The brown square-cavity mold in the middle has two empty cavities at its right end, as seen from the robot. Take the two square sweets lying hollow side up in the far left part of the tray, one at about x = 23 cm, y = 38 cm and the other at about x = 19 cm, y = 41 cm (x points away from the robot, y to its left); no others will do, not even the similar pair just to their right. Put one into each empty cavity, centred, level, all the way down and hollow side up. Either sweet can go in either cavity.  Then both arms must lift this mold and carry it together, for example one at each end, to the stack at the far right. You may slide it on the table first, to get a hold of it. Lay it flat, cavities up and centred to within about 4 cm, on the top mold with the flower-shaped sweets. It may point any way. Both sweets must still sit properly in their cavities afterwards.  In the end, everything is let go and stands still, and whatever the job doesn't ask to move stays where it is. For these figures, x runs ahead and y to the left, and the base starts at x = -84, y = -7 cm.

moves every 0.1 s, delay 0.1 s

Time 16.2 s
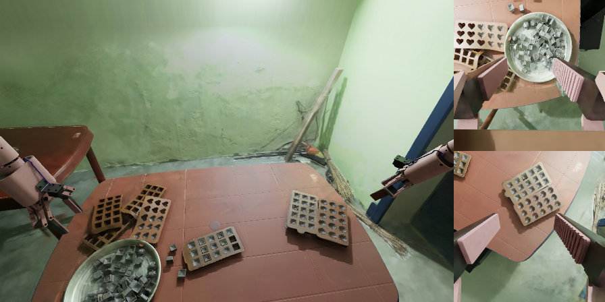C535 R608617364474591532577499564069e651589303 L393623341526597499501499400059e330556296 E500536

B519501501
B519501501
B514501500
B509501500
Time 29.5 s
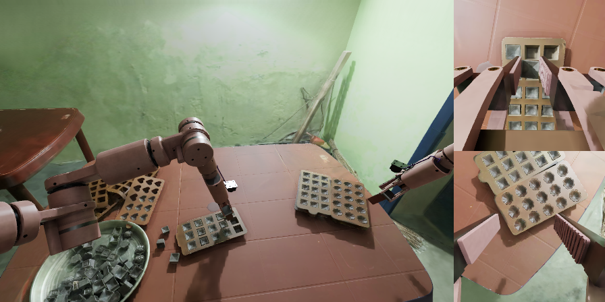C535 R608621364474591532577499564069e650593301 L499639361523597510537501407023e424572323 E500536

hold
hold
hold
L504502501
L508502502499499500490
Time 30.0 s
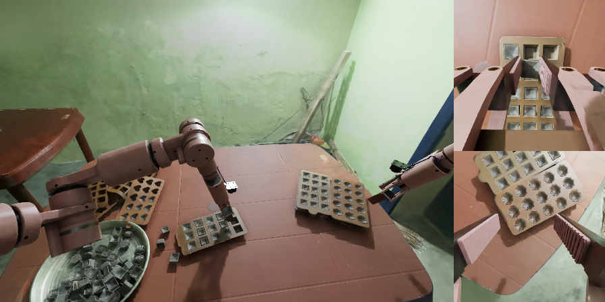C535 R608621364474591532577499564069e650593301 L499640361523597510537501407023e425573322 E500536

L511502503
L513503504500498499490
L512507503
L508511502
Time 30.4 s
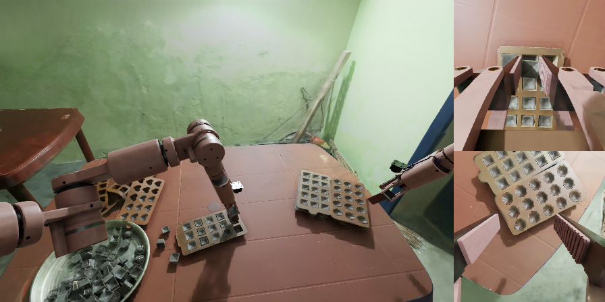C535 R608621364474591532577499564069e650593301 L503642362523597509539499408023e429570321 E500536

L504511501
L501510500
L500508499e502508496
L500505499e502507496
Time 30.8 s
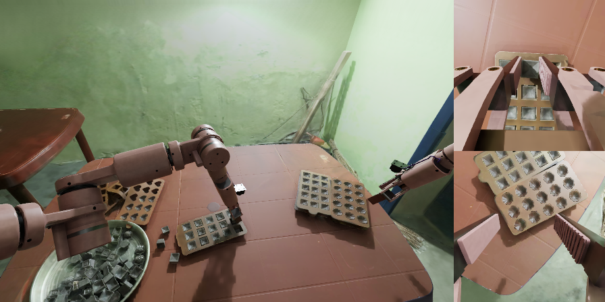C535 R608621364474591532577499564069e650593301 L505645363524597510540500408023e432570320 E500536

L501503499
hold
hold
hold
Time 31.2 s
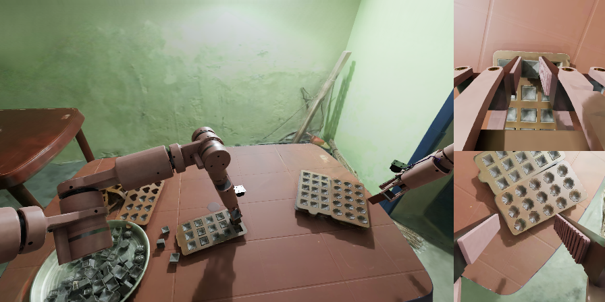C535 R608621364474591532577499564069e650593301 L505646363524597510540500408023e432572319 E500536

hold
L500500500500500500514
L500500500500500500513
L500501500500500500510
hold
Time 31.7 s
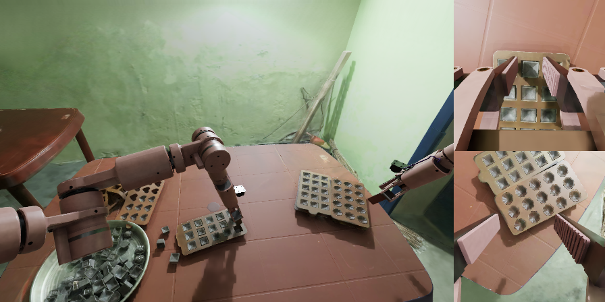C535 R608621364474591532577499564069e650593301 L505646363524597510540500408034e432572319 E500536

L500494500
L500488500
L499482500
L498476500
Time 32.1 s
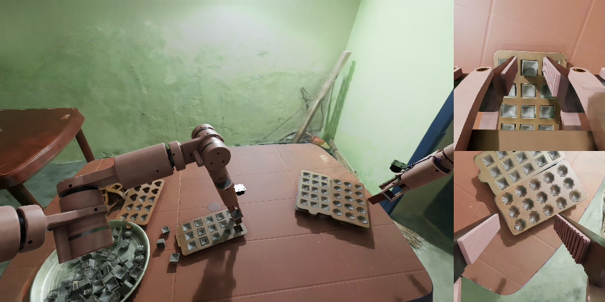C535 R608621364474591532577499564069e650593301 L505643362523597509539499408034e432571319 E500536

L489473499
L479472497
L463484495500501500500
L453494493500503500500e462531506
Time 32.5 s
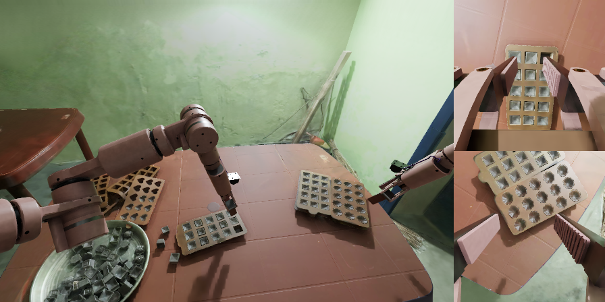C535 R608621364474591532577499564069e650593301 L498631361524597510539500408034e425570322 E500536

L445500491500503500500e459535502
L443501490500502500500
L441502490500502500500
L442502490500502500500
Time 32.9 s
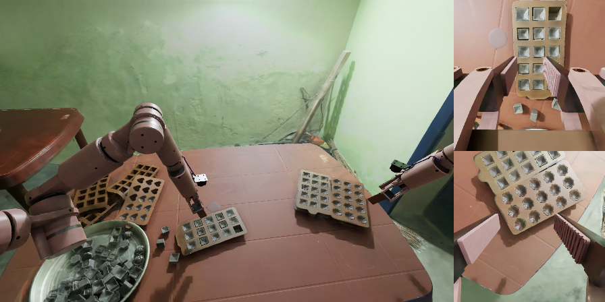C535 R608621364474591532577499564069e650593301 L475630357524597509534500406034e407582323 E500536

L442502490500502500500
L442501490500502500500
L442501490500502500500
L441501490500503500500
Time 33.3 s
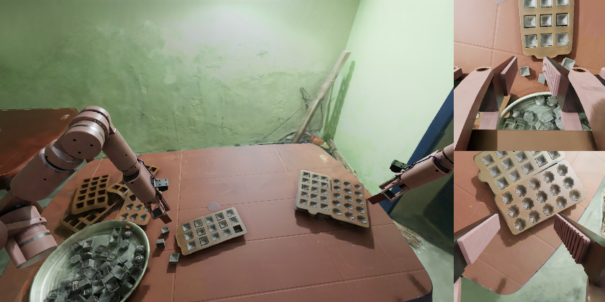C535 R608621364474591532577499564069e650593301 L451630352525597508531500405034e387589321 E500536

L443501491
L442501491500501501500
L441501490500502501500
L442501490500502500500
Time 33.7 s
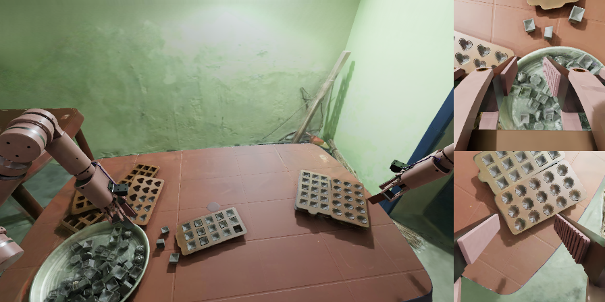C535 R608621364474591532577499564069e650593301 L426630347525597507526500404034e368591314 E500536

L447502491500502500500
L450503491500502501500
L459508492
L467514494
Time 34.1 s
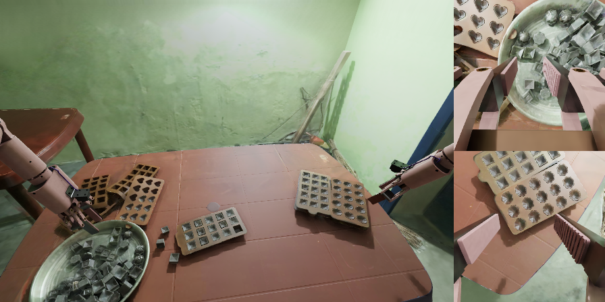C535 R608621364474591532577499564069e650593301 L404630344525597506523501403034e352592303 E500536

L477518495
L485519496
L491515498
L495511499
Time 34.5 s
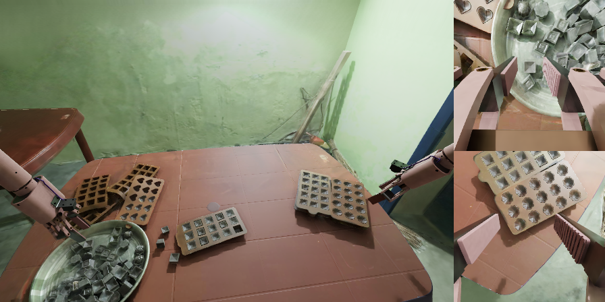C535 R608621364474591532577499564069e650593301 L395637342525597506522501403034e347595295 E500536

L498506499
L500502499
hold
hold
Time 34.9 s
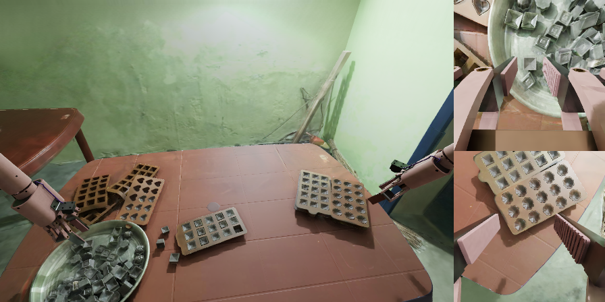C535 R608621364474591532577499564069e650593301 L394639341524597506523500403034e346596293 E500536

L500504500500501499500
L500508500
L500511500
L500513500499501500500
L500514500
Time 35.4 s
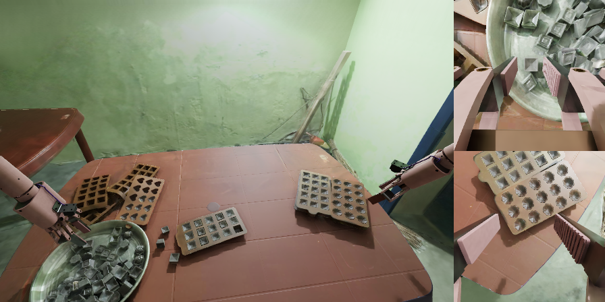C535 R608621364474591532577499564069e650593301 L394642342525597506522500402034e347598292 E500536

L500514500
L500512499
L500511499
L500508500
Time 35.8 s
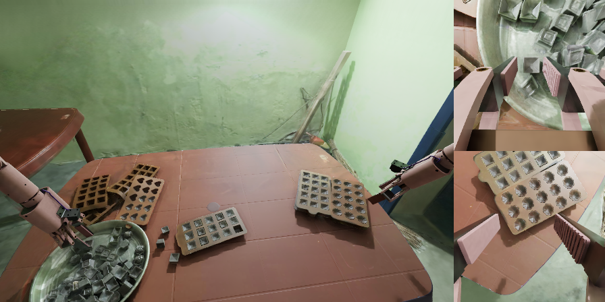C535 R608621364474591532577499564069e650593301 L394647342525597505521500402034e347600290 E500536

L500505499
L501502500
L500501500
hold
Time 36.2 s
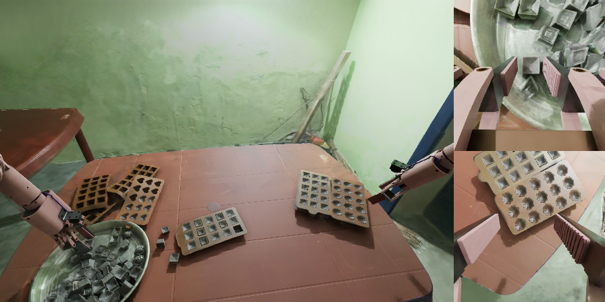C535 R608621364474591532577499564069e650593301 L394649342525597505521500402034e347600289 E500536

hold
L500501500500500500480
L500501500500500500480
L500500500500500500486
L500500500500500500492
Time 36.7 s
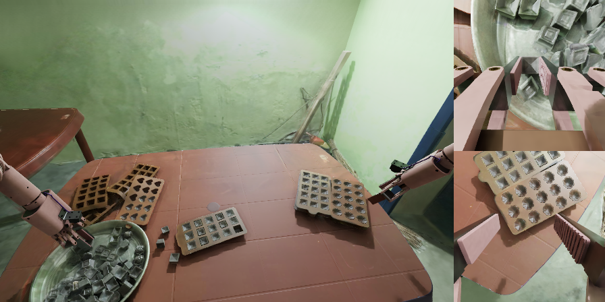C535 R608621364474591532577499564069e650593301 L394649342525597505521500402022e347600289 E500536

L500501500500500500492
L500501500500500500492
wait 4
L500494500
L500488500
L501480501
L501473501
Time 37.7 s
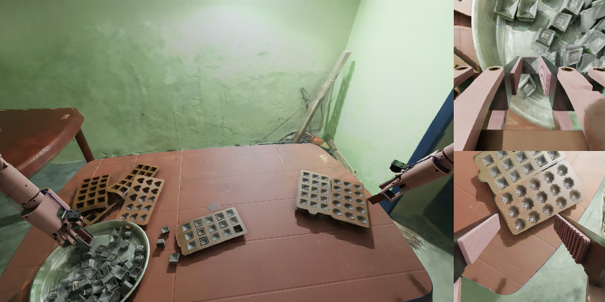C535 R608621364474591532577499564069e650593301 L394646341526597504521499402022e347599291 E500536

L510469503
L519466504
L537477505501499500490
L552488507501498500490
